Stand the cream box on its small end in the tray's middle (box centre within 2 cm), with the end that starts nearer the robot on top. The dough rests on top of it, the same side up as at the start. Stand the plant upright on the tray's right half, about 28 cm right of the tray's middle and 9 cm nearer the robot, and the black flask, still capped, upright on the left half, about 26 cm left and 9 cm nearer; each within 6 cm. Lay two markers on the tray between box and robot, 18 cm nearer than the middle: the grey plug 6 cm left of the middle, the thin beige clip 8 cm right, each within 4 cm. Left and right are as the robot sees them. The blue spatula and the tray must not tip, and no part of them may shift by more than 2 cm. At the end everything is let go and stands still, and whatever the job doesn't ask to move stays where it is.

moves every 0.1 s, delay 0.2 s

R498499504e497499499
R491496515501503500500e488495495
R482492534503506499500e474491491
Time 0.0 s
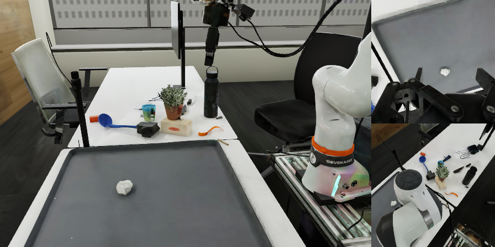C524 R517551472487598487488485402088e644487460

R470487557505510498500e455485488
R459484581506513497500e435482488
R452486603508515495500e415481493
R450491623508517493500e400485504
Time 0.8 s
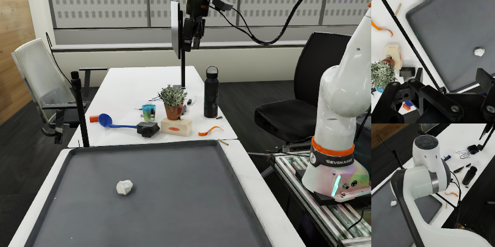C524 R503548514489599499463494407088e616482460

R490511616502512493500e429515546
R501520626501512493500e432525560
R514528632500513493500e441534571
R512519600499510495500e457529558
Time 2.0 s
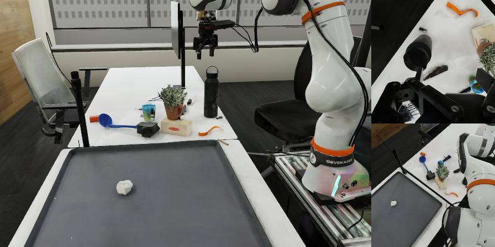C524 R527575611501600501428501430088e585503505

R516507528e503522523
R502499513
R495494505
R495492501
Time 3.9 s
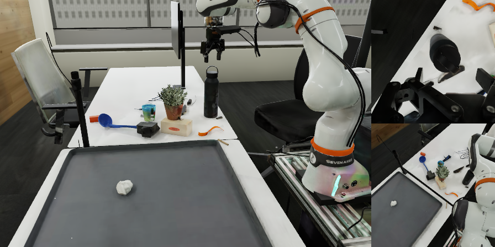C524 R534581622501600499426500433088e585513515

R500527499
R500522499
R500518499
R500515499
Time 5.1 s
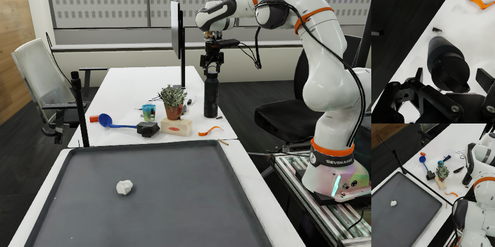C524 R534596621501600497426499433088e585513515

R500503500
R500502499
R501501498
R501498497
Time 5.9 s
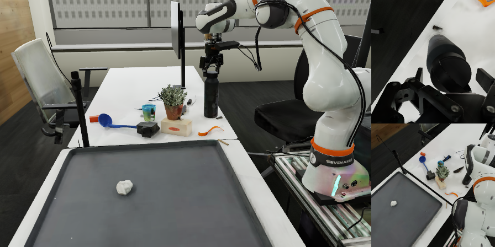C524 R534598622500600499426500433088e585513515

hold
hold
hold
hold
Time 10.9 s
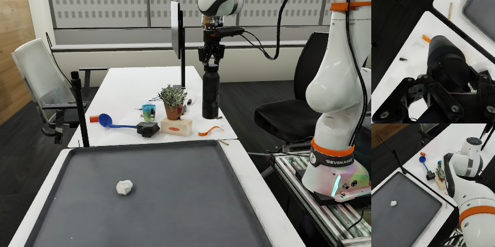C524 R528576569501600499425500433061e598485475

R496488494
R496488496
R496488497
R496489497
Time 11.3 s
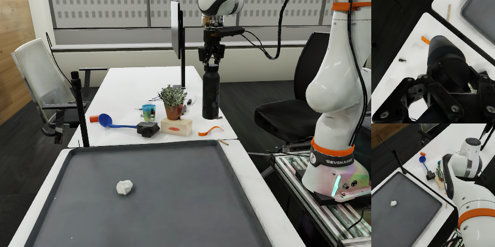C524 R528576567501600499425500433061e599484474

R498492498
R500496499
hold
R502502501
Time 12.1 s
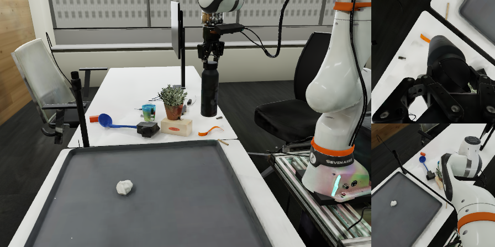C524 R527573567500600501425500433061e599484472

hold
hold
R494501497499498500490e498501501
R481502487499494500490e496501500
R462504470500487500490e493501498
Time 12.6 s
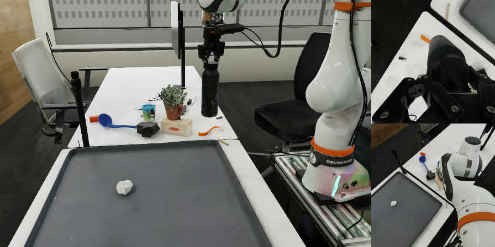C524 R528573567500600500425500434061e599484472

R440507449500479500490e489502496
R420510425500471499490e485502493
R408512401500464499490e482502490
R432510425501472500490e486502492
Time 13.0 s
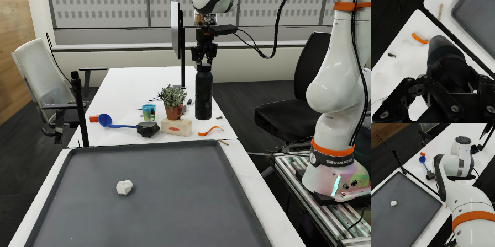C524 R514575554501600499437500423061e597484471

R432510412501468500490e485502490
R433511395502463501490e484503487
R428514362502454501490e482503482
R445512392502465501490e486503485
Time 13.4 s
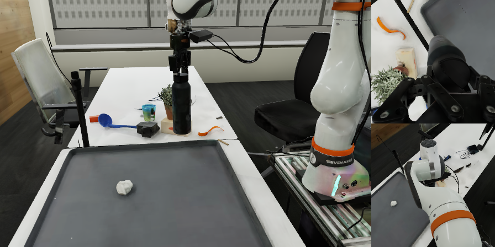C524 R491577523502600498465499406061e593485467

R453513373503461501490e486503481
R465513360503457501490e487503478
R476510397503466502490e490502483
R484511373502462502490e491503479
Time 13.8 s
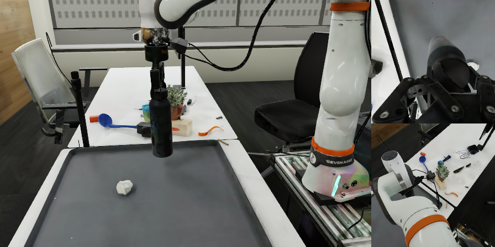C524 R476581480503600499505498400061e589485461

R497511358501458503490e493503476
R499509395502467503490e495502482
R512510377501464503490e496502478
R526510370501461503490e498502476
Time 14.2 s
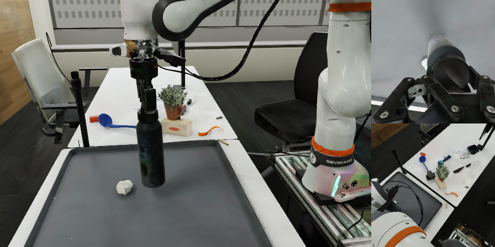C524 R474583437503600499541498409061e587486455

R540511358501457503490e500503473
R532509395501468503490e500502480
R538508403501469503490e502502481
R539507417500470503490e503502483
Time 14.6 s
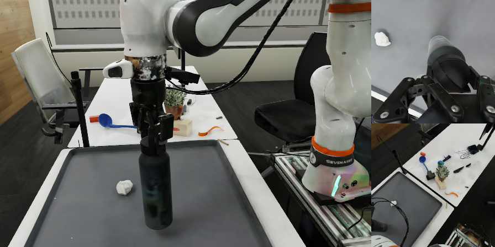C524 R485586395503600500572498430061e587486448

R541507421500471503490e503502483
R539506429500475503490e504502485
R527505450500481504490e503501489
R510503474500488504490e501501494
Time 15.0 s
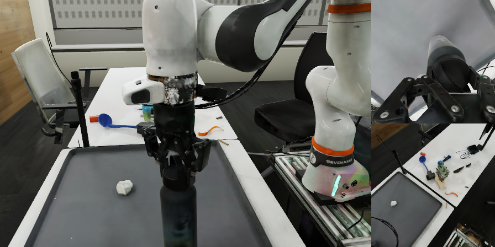C524 R500587371503600500587497451061e588487443

R497503492500493503490
R491503501500496503490
R490503502499497503490
R491502501499497503490
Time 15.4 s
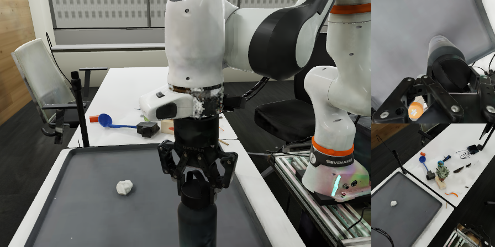C524 R505587364503600500591498458061e589487441

R492502500499497503490
R494502500500498502490
R496501500
hold
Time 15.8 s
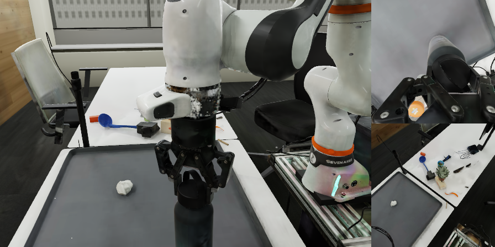C524 R503588364501600500592499460061e589487441

hold
hold
hold
hold
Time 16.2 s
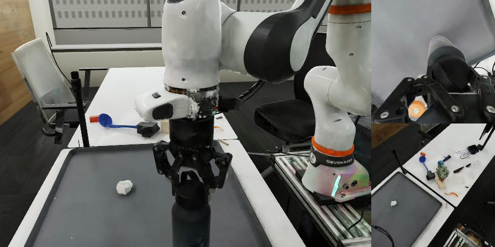C524 R503588364500600500592500461060e589487441

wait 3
R500506500
R500512500
R500517500
R501522500
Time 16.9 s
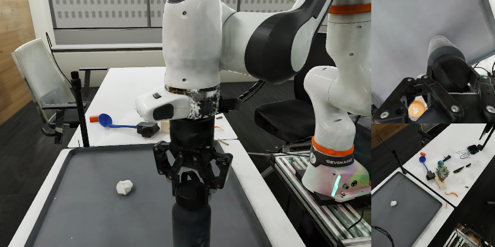C524 R503588364500600500592500461060e588487440

R501517500
R502511500
R502505501500501501528
R501502501500501501528
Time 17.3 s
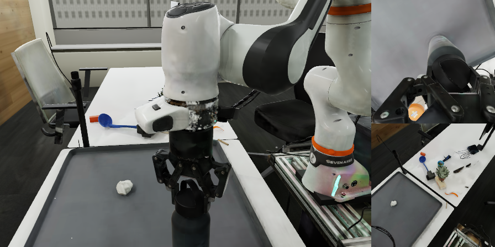C524 R502593364501600500592499461060e587488440

R502501501500501501528
R503502502500501500521
R503502503501501500512
R504502503
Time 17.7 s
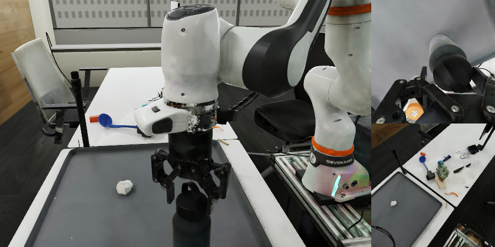C524 R502593363500600499592500462085e586488440

R504502503
R503502503
R502501502
hold
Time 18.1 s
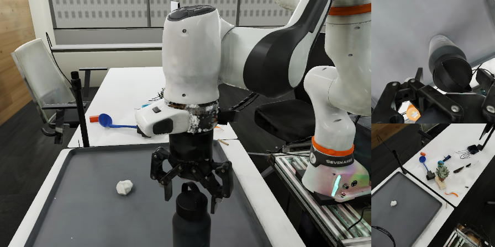C524 R502594364500600500592500461088e587488440

hold
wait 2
R500484500
R500467500
R500453500
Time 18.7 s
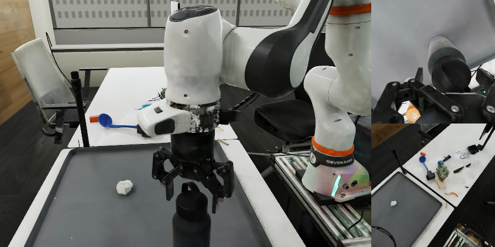C524 R503594364500600500592500461088e588487440

R501445500
R502448499
R503454498499500497500
R503461497499500496500
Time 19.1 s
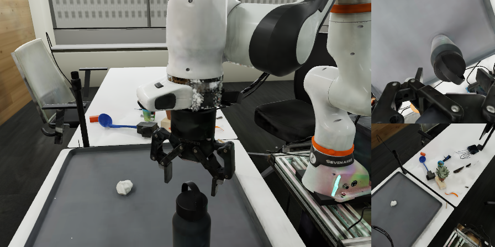C524 R502582365497600501592503460088e591486441

R503466496499499495500
R503477495499499495500
R503487494498499495500
R503495494498499495500
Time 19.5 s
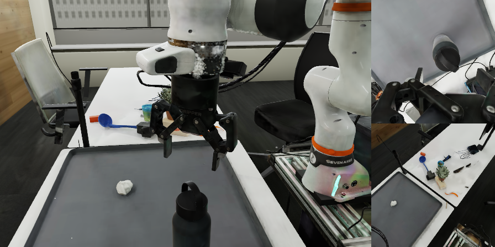C524 R502569366496600502591504460088e594485443

R504498495498499495500
R504499495499499495500
R504499495499499495500
R502499496499498496500
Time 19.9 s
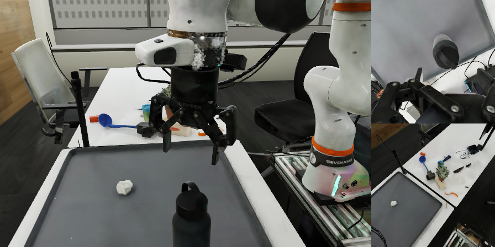C524 R502568365497600501591504459088e594485443

R499500496499498497500
R498501497
R497502498
R498502499
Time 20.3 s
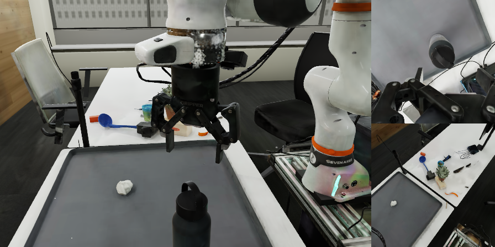C524 R503568364500600500592500460088e594485442

hold
hold
hold
R501498501
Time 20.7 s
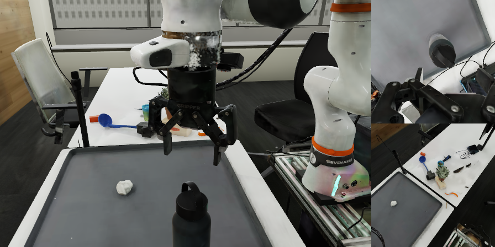C524 R502569364501600500592499461088e592486442

R501499501
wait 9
R494503509501501501500e499500501
R473515532505502501500e489503501
R444533568511504501500e474508501
R415555613518506501500e456515502
R429550592515504500500e460515500
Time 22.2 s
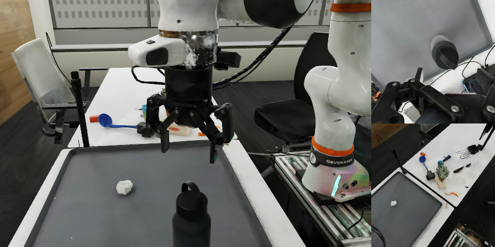C524 R498570371500600503591502459088e590486443

R421564620519505498500e447522502
R445546579514502500500e460518499
R435557621521502499500e449526504
R451541587515501500500e461521502
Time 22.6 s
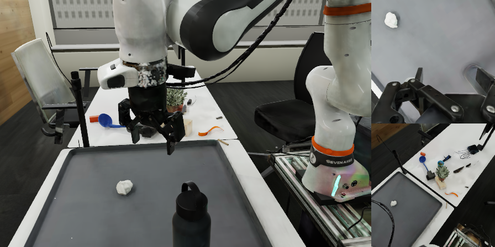C524 R478585407503598521588507454088e580490445

R446555639523501496500e449530509
R459542601517500497500e459525506
R462553652524501493500e449536514
R472540608518500495500e460529510
